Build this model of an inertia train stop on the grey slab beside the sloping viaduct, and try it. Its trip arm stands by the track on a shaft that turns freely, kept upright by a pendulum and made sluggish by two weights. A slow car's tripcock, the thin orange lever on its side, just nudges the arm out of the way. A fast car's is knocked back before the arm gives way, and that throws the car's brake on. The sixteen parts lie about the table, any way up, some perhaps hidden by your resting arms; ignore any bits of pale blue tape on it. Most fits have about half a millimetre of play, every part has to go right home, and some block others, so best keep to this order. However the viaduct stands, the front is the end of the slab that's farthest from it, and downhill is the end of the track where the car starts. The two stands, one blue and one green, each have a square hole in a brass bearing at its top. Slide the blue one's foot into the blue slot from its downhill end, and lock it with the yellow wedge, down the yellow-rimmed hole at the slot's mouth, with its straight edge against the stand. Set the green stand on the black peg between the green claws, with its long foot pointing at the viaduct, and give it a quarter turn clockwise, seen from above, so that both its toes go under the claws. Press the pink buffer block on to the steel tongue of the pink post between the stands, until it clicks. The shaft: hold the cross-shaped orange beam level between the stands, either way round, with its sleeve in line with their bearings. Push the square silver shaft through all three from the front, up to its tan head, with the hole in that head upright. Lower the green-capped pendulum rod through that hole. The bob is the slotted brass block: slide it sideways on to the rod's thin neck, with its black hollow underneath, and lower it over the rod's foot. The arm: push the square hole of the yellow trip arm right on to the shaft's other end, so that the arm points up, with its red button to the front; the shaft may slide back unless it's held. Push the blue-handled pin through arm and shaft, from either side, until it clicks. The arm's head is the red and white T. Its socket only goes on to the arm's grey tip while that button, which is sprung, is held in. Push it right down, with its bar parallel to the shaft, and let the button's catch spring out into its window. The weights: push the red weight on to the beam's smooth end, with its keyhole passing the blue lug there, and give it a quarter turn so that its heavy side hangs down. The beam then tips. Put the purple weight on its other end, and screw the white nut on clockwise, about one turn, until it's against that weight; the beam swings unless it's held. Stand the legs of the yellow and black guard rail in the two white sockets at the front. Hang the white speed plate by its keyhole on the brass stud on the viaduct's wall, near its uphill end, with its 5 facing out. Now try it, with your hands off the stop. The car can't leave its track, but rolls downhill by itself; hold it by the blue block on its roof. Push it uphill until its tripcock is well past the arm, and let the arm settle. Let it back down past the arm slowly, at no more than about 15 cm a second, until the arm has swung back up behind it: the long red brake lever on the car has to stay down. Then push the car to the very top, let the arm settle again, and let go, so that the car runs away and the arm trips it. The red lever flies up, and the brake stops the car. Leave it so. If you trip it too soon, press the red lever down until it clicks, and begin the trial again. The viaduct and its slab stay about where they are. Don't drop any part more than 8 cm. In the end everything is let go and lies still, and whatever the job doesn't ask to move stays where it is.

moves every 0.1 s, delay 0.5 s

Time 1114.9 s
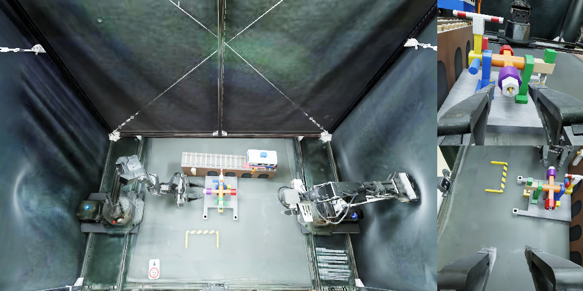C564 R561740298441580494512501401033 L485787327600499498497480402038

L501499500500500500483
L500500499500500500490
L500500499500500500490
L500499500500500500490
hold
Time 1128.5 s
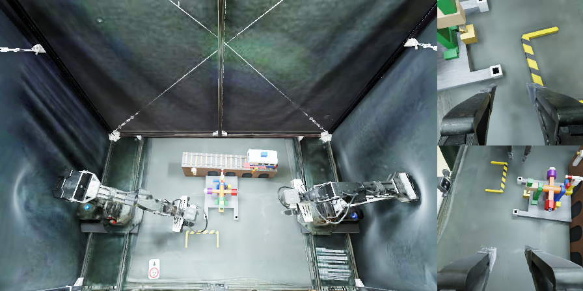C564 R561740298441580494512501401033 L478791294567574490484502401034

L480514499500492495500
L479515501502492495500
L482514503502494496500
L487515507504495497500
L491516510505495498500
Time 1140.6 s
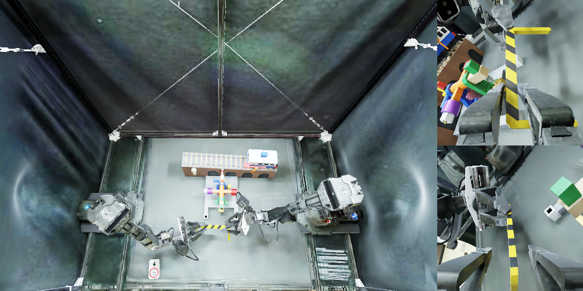C564 R506783286409539489476427436043 L488786287594518529512563423013

R500494496
R500494496
R500494496
R500495497
R500495497
R499495498
R500496499
R500496499
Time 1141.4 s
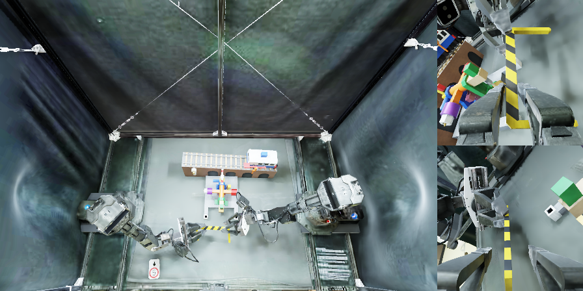C564 R506783286409539489477427435043 L488786285594517528511563423013

R500496500
R500496499
R500496499
R500496500
R500496500
R500496499
R500496499
R500496499
R491499499
R485502499
R485504499
R487505501
R488505502
R489505502
R490503502
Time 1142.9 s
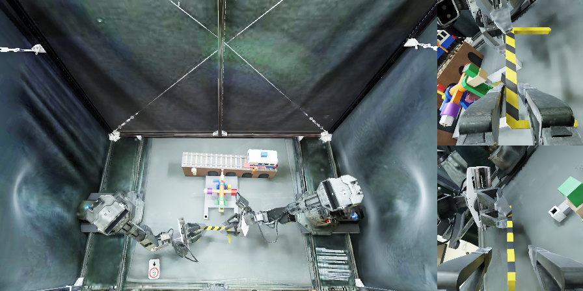C564 R505782284408538488478427435043 L488786285595517528511563423013

R492502503
R493502503
R492503503
R491502503
R494501504
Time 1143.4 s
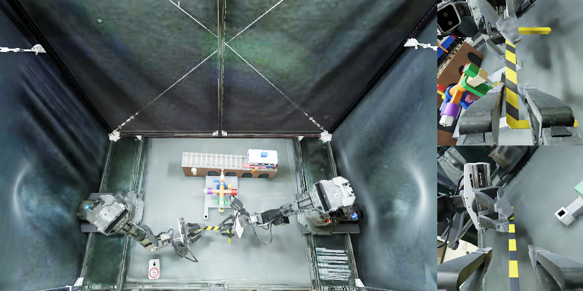C564 R499784283408538487479427435043 L488786285595517528511563423013

R497501504
R498501505
R498500505
R499499504
R499500505
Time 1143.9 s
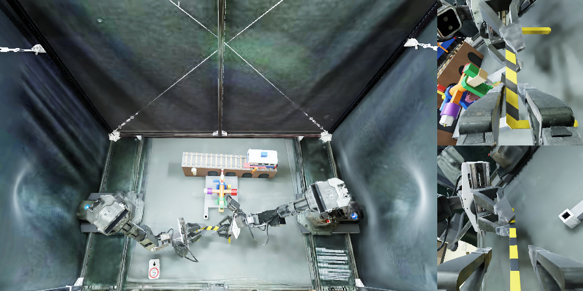C564 R496785282408538487479427435043 L488786285595517528511563423013

R499500505
R499500504
R499500504
R499500504
R499499503
R500499502
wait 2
R500499501501500500460
R500500501501500500460
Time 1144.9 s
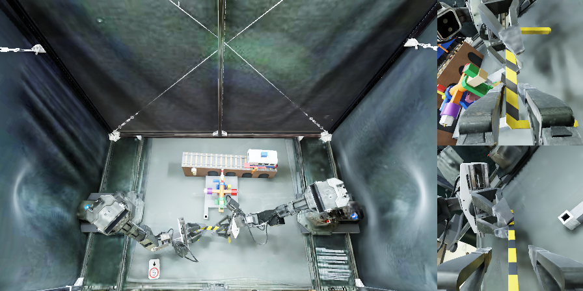C564 R496786283408538488479427435043 L488786285595517528511563423013

R500500500501500500471
R500499500500500500491
R500499500500500501493
R500499500501500500493
R500499500501500500493
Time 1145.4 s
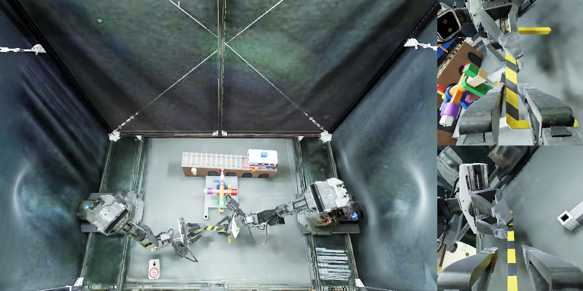C564 R496786283408538488478427435019 L488786285595517528511563423013

hold
hold
hold
hold
L500500501500500501514
L500500501500500501514
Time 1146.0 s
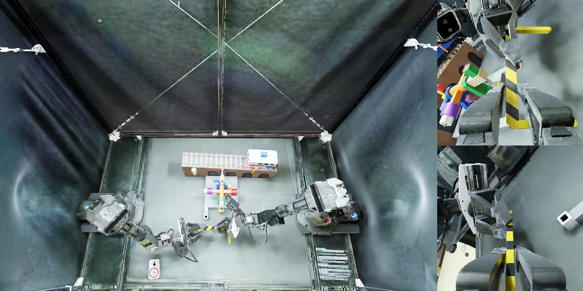C564 R496786283408538488478427435007 L488786285595517528511563423013

L500500500500500500511
hold
hold
hold
hold
L492499498
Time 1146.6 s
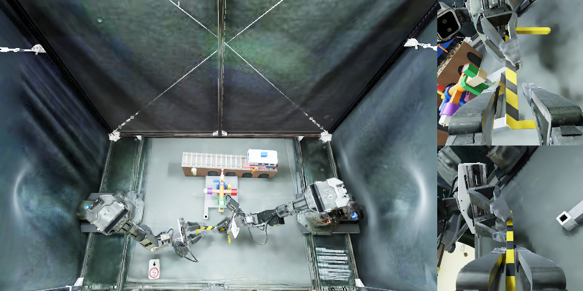C564 R496786283408538489478428435007 L488786285595517528511562423025

L486497496
L483498496
L483499497
L485499500
L487499500
L488501500
L489501500
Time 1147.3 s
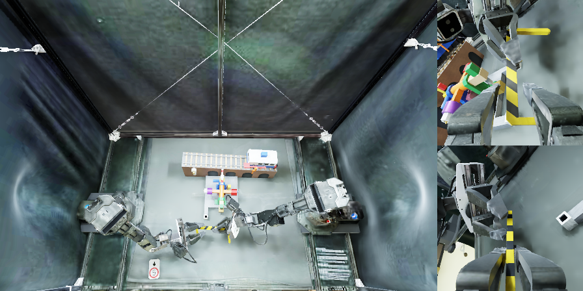C564 R496786283408538489478428435007 L486785284595517528512562422026

L489500500
L490500500
L492501502
L495502502
L496502503
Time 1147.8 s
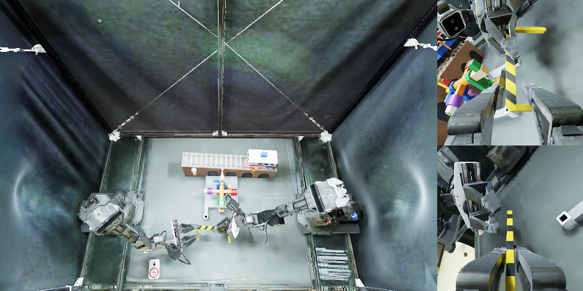C564 R496786283408538489478428435007 L482784283595516528512562422026

L496502502
L496502502
L497502502
L497502502
L497502502
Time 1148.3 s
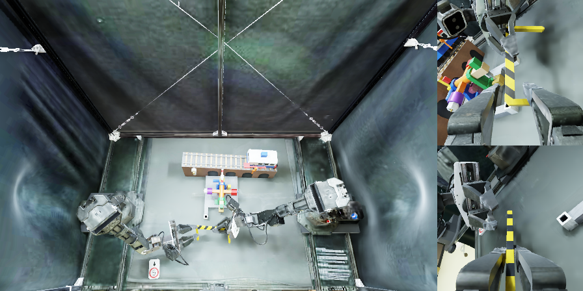C564 R496786283408538489478428435007 L480783282595516528512562422026

L497502502
L497502502
L497502502
L497502502
L497502502
L497501502
L498501502
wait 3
R507497505506498502493
R514493510513496504493
R519491515518496504493
R521491516519496504493
R521491515519496504493 L496500501497494502500
R520491515519497504493 L491501505494488503500
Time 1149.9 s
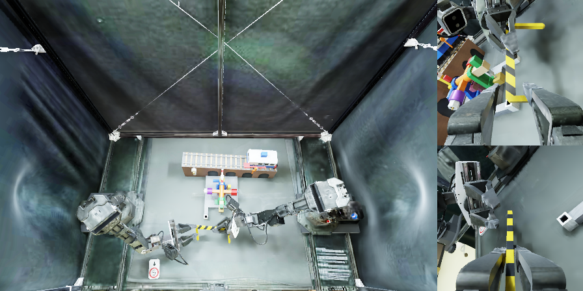C564 R496786283408538489478428435007 L479784283595517528512562423026

R517492514519497503493 L498501507489484504500
R516493514519497503493 L506503509487482504500
R514495515518498502493 L513505511486481504500
R512494515518498502493 L516505513485480504500
R507495513519498502493 L518506512484481504500
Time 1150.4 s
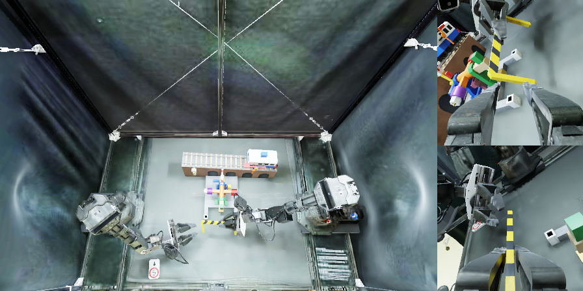C564 R503781289406533492489448415007 L477784284593519532514562423026

R503497513519498502493 L519507511483481503500
R494505511518498501493 L520507509482482503500
R489512510516498501493 L520506506483484503500
R489514507511499500493 L516503504488489501500
R493510504505500500493 L516502502488490500500
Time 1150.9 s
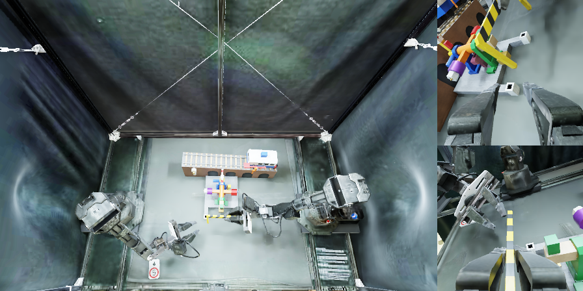C564 R508776295404529497496475403007 L479786288581532550531549418026

R496507502 L517502501488490500500
R497505501 L518501502488491500500
R498506500 L513500502492494500500
R499506500 L512499500493495500500
R499505500 L513498498492495499500
